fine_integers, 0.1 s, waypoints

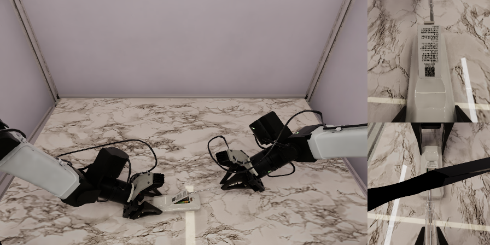R 216 -110 85, -8 75 -65, 100 10 -1, 13. L 205 74 14, 5 -82 -57, -100 -6 0, 51. Camera -167 13 628, 76 -2 -64, -1 -100 1
21643,-10953,8451,-16182,-17753,-7296,1263,20491,7411,1423,17021,-15977,8884,5078

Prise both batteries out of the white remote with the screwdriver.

22107,-11258,7262,-16783,-18002,-6966,0,20484,7393,1445,16986,-15910,8904,1037
